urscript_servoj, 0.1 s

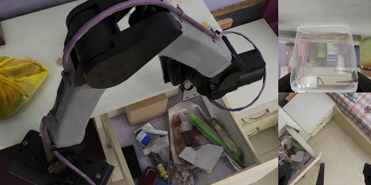R joints -13 76 92 -78 -6 -10, 283 -275 315, 48 0 -88, -1 -100 -1, 90. L joints -45 113 65 -44 -58 87, 331 98 84, 59 61 -53, -72 69 -1, 69. Camera -116 5 716, 44 18 -88, 40 -92 1
servoj([-0.2242, 1.3183, 1.5975, -1.3610, -0.1128, -0.1801]) # right
rq_move(0) # right
servoj([-0.7885, 1.9720, 1.1298, -0.7616, -1.0115, 1.5206]) # left
rq_move(59) # left

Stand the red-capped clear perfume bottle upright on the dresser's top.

servoj([-0.7890, 2.0192, 1.0977, -0.6870, -1.0386, 1.5348]) # left
rq_move(79) # left
